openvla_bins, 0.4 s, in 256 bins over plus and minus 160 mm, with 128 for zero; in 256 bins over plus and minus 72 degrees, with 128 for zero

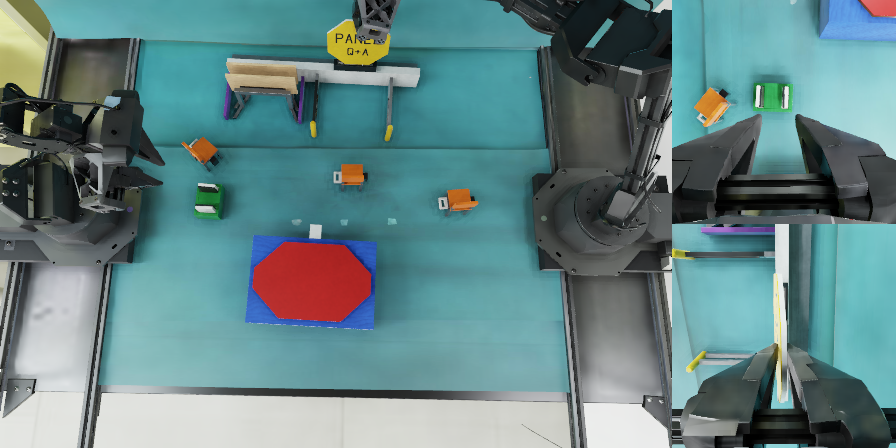R 42 -341 787, -25 22 94, 6 -97 24, 4. L -265 -78 680, 49 20 85, -1 97 -23, 25. Camera 869, 0 -22 -97

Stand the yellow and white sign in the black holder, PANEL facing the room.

128 131 132 135 128 129 0 128 128 128 128 128 128 97
